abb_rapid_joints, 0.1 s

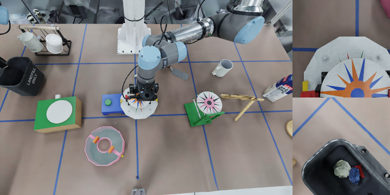R joints 71 -109 121 -84 131 72, 368 -652 216, 0 0 -100, -72 -70 0, 55. L joints -38 -144 -80 -89 -117 -65, 525 30 135, 0 -5 -100, 2 -100 5, 75. Camera 852 -1 823, -41 6 -91, 6 100 4
T_ROB_R: MoveAbsJ [70.8,-108.7,121.2,-84.3,131.0,71.9], vmax, fine, tool0;
T_ROB_R: g_MoveTo 55.4;
T_ROB_L: MoveAbsJ [-38.1,-144.2,-79.7,-89.4,-116.9,-64.8], vmax, fine, tool0;
T_ROB_L: g_MoveTo 75.5;

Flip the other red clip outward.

T_ROB_R: g_MoveTo 55.9;
T_ROB_L: MoveAbsJ [-36.9,-148.4,-75.9,-86.6,-114.8,-64.6], vmax, fine, tool0;
T_ROB_L: g_MoveTo 75.9;
